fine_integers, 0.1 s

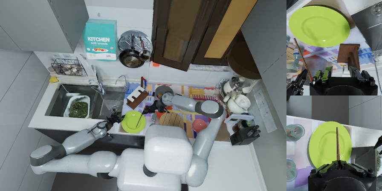R 465 69 150, -8 60 -80, -2 80 60, 7. L 437 238 171, 71 -41 -57, 50 87 0, 45. Camera -89 42 1349, 52 3 -85, 9 -100 2
46478,6924,14979,742,-29179,-9680,730,43734,23802,17144,5667,21214,-2967,4488

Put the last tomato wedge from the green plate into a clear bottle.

46156,8223,12630,-1292,-28315,-9168,0,43732,23816,17125,5677,21219,-2971,4612
